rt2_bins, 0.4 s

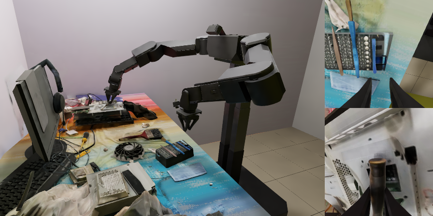R 605 -418 114, 29 -12 -95, -86 39 -32, 18. L 319 178 137, 3 -8 -100, -96 -26 -1, 25. Camera 719 936 548, -32 -88 -34, -94 34 0

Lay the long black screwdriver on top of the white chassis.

0 128 128 128 127 127 129 169 128 128 128 128 128 128 189
